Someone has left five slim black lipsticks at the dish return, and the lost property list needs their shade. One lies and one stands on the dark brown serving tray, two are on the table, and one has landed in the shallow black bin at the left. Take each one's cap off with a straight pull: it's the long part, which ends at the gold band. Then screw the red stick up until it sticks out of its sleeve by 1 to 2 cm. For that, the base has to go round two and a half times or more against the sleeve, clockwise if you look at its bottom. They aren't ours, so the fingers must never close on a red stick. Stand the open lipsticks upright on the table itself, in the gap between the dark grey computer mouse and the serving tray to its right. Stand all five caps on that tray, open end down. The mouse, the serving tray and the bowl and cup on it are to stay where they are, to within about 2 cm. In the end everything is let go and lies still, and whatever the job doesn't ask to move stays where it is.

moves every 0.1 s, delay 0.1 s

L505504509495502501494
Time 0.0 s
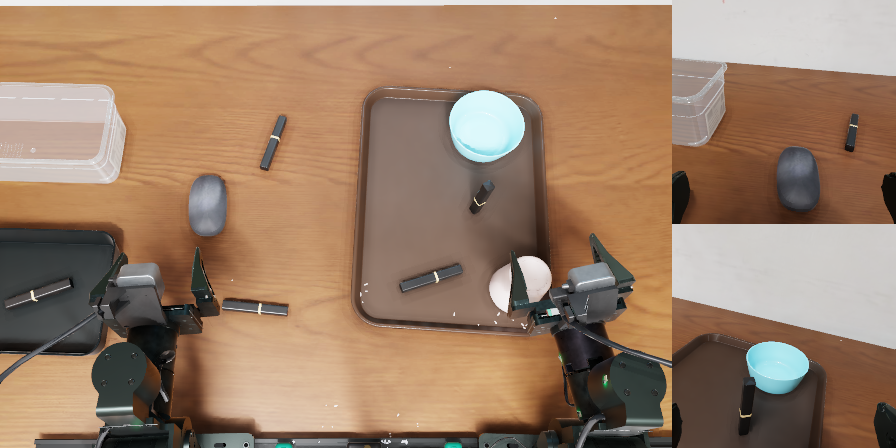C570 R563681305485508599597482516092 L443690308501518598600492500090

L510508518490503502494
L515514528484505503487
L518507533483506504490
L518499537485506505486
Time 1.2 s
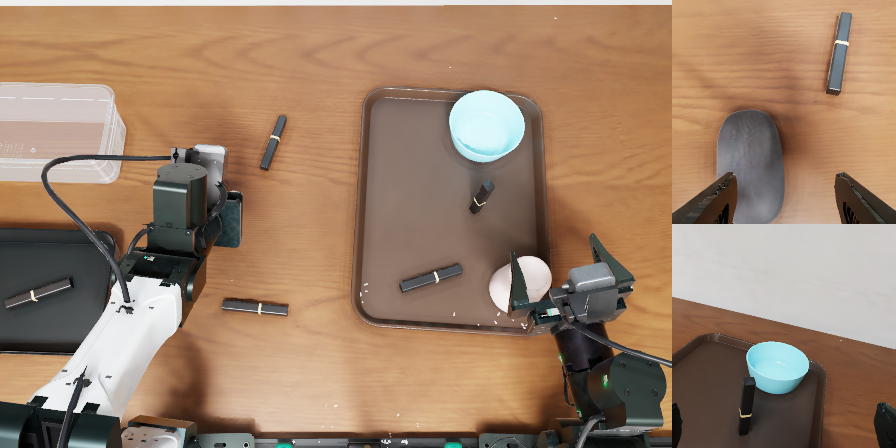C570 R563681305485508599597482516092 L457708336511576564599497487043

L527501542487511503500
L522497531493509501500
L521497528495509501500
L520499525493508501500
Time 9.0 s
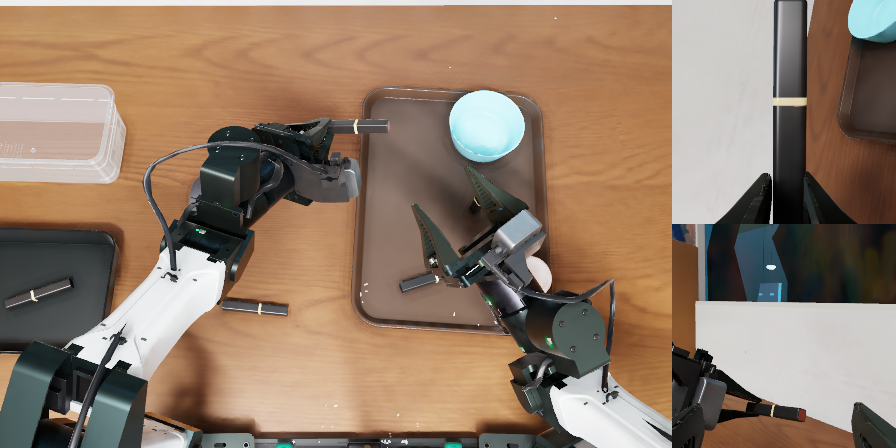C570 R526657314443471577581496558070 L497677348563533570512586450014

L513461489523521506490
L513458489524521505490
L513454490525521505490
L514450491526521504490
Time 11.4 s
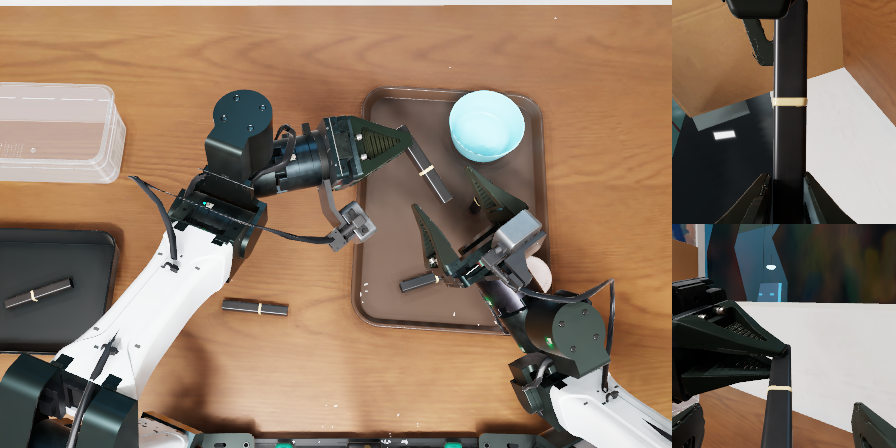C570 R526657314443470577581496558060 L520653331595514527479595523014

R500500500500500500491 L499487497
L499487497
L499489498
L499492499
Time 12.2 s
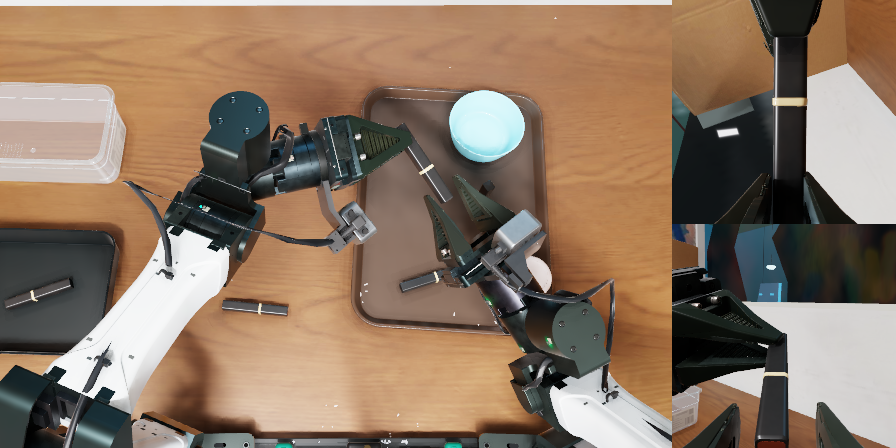C570 R526657314443470577581496558035 L519651330595514528479595524014

L500496501
L500496500
L500496501
L500497501
L500497500
hold
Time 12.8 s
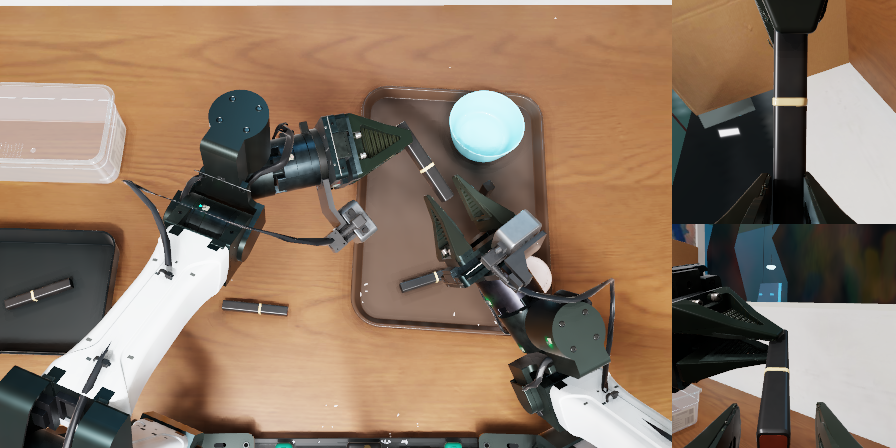C570 R526657314443470577581496558035 L519650330595513528480595525014

hold
L502503498
L503506497
L503506497
L502507498
R500500500500500500492 L500508498
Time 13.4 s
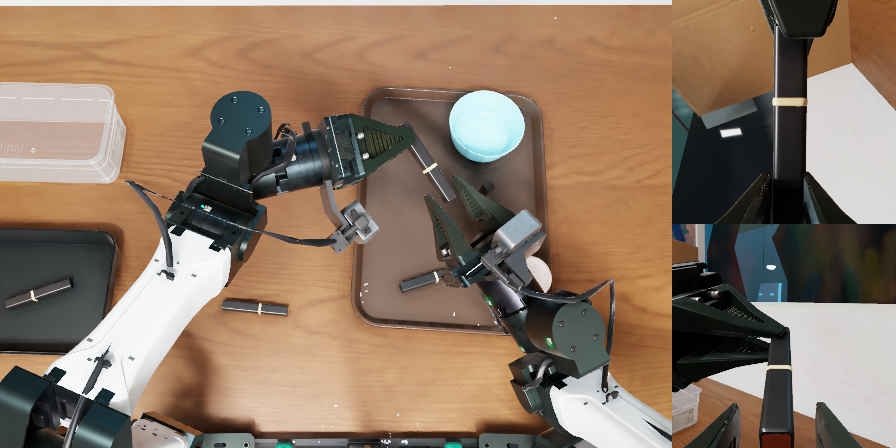C570 R526657314443470577581496558033 L520649330595513528480595525014

R500500500500500500492 L500508498
L500508498
L500508498
L500509498
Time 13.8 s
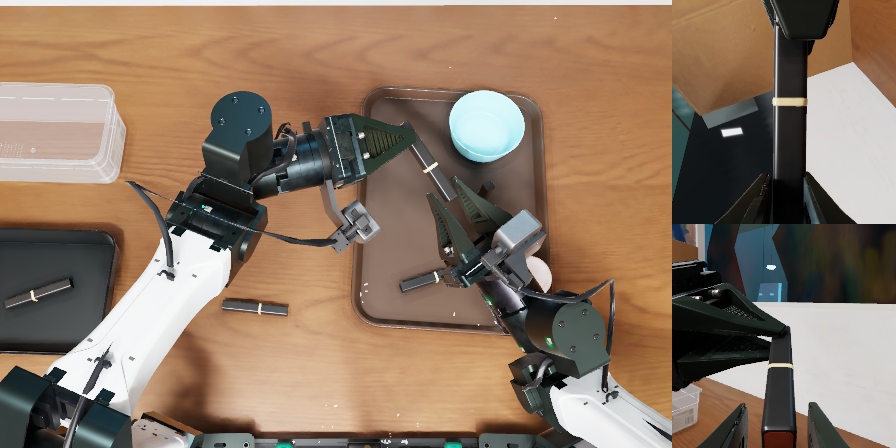C570 R526657314443470577581496558027 L520649330595512528480595526014

L500508498
R500500500500500500473 L500505499
R500500500500500500473 L500503500
R500500500500500500487
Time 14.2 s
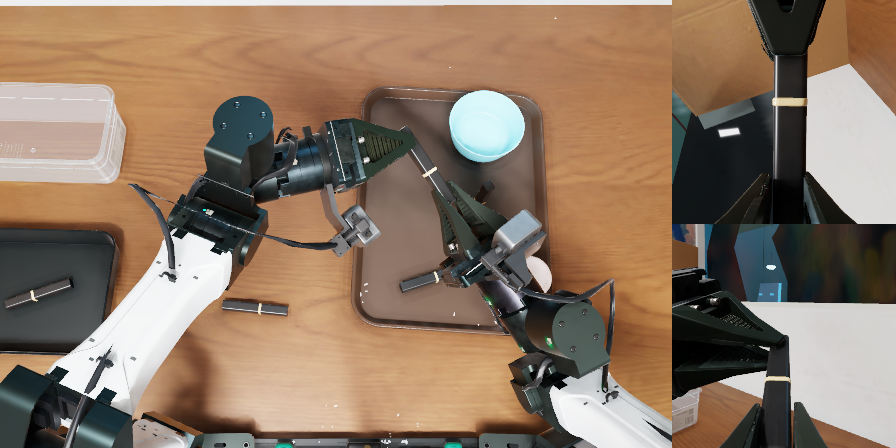C570 R526657314443470577581496558014 L520651329595513528480595525014

R500500500500500500487
R500500500500500500487
L500501500499500500521
L500501500500500500521
L500501500500500500516
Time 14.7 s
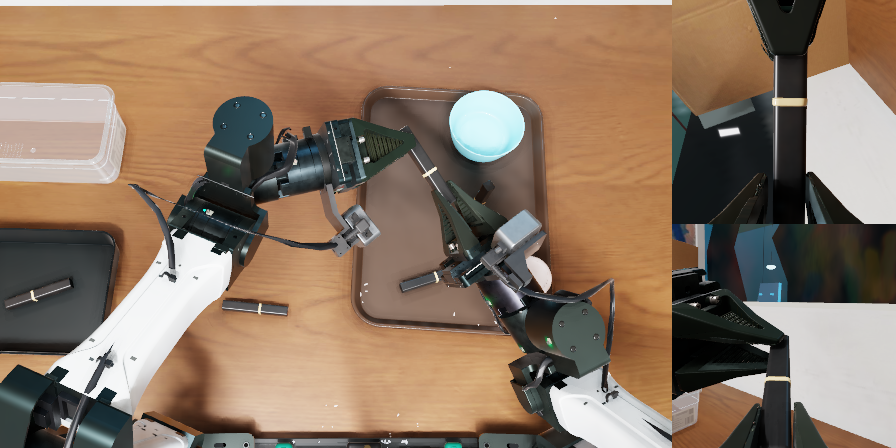C570 R526657314443471577581496558014 L520651329595513528480595524034

hold
hold
hold
L494500498500500500517
L488499497500500500517
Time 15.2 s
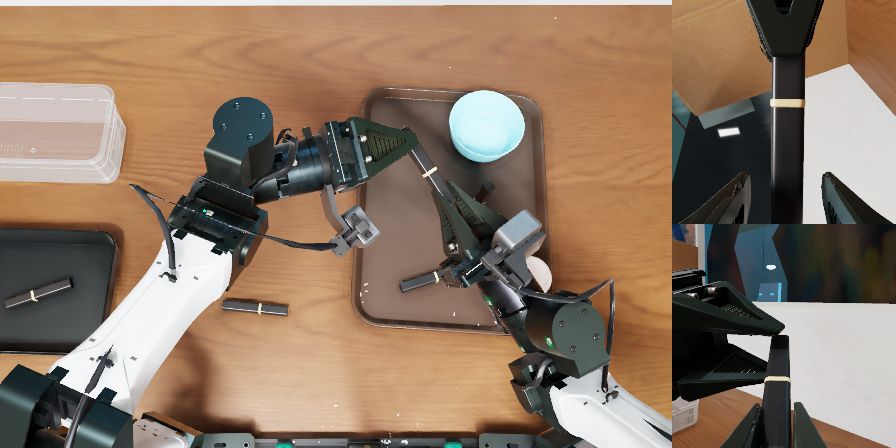C570 R526657314443471577581496558014 L520652329595513528480595524046

L483498496500500500508
L481496495
L485498497479499495500
L491500498459498489500
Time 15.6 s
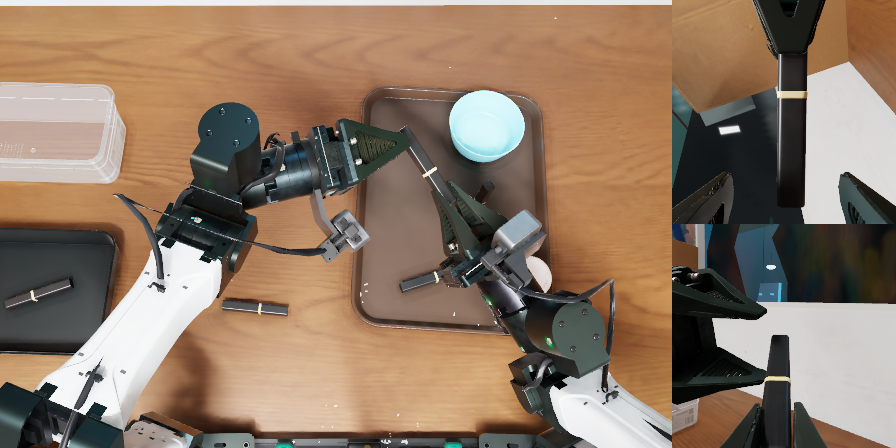C570 R526657314443471577581496558014 L516650328595513528482597516050

R500500500494497507490 L495501499443497484500
R500500500489493515490 L495501499434496482500
R500500500484491522490 L495501500430495481500
R500500500481489525490 L495500501428494481500
